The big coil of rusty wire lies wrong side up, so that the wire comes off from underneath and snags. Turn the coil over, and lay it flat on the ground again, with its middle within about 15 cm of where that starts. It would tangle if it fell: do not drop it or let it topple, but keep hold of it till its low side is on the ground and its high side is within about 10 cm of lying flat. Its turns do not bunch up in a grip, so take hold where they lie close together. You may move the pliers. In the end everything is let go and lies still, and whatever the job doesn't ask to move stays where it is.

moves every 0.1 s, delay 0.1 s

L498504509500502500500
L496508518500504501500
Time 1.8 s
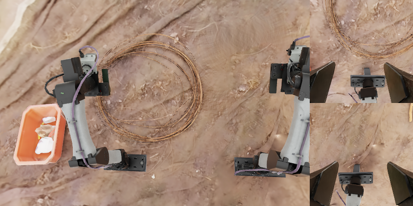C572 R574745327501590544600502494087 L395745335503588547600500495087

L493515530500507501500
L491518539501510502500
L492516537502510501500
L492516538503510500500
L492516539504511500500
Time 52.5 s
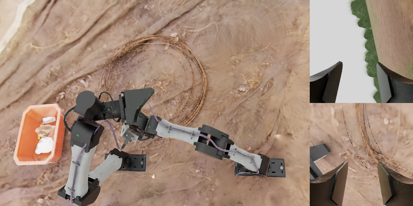C572 R421805303443580520554518582053 L465689311599507510490596525061

R492495502502499503500
R495499500
R497501500
R499503499
R500504499
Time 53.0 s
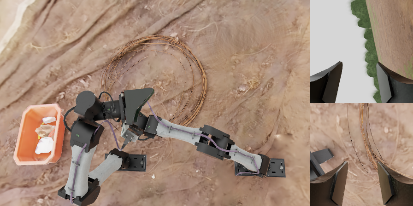C572 R419803303441578521552518583053 L465689311599507510490596525061

R500504499
R500504499
R500504499
R501505499
R501505499
R502505500
R501505500
R501505500
R501505500
R501505500
R501505500
R501504500
R501504500
R501504500
R502504500
R501503500
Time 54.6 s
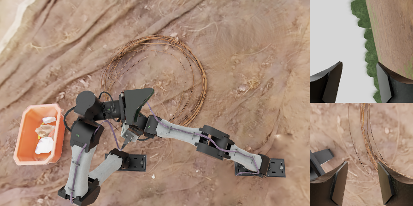C572 R419803303440578521552518583053 L465689311599507510490596525061

R501502500
R501502500
hold
hold
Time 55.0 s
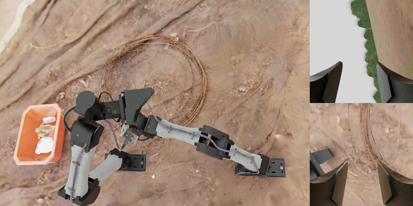C572 R419803303441578521552518583053 L465689311599507510490596525061

done
